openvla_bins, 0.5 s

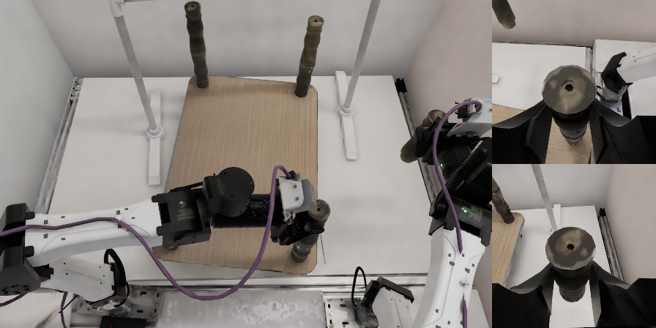R 385 -72 765, 4 -78 62, 100 5 0, 36. L 128 99 670, 98 2 20, 9 86 -50, 37. Camera 961, 1 -50 -87

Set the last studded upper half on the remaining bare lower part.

128 128 128 128 128 128 0 123 125 129 124 172 204 83
